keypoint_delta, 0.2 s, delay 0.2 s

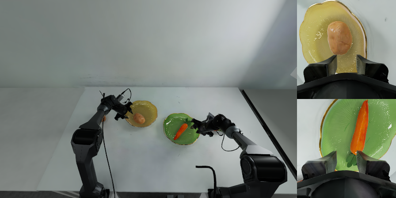R 283 756 429, -27 90 35, -78 -42 46, 37. L -140 749 539, 37 90 24, -68 44 -59, 36. Camera 851, -1 74 67, 100 1 0

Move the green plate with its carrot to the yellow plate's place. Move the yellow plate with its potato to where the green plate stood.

R547506492470497488477496478 L457510499514495508515494487
